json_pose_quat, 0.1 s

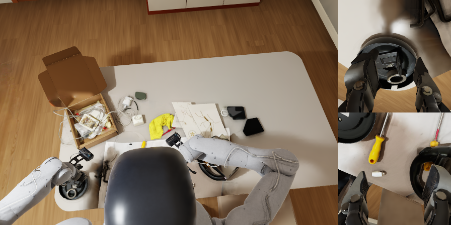R 311 -133 145, 7 5 -100, 58 -82 0, 80. L 271 403 100, 9 -3 -99, -65 -76 -4, 45. Camera 74 -46 1225, 41 -1 -91, -6 -100 -2
{"right": {"position": [0.311, -0.133, 0.145], "rotation": [0.012, -0.952, -0.304, -0.042], "gripper": 0.080}, "left": {"position": [0.271, 0.403, 0.100], "rotation": [0.001, -0.936, 0.347, -0.050], "gripper": 0.045}}

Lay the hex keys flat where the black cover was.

{"left": {"position": [0.281, 0.361, 0.097], "rotation": [-0.018, -0.968, 0.240, -0.071], "gripper": 0.050}}
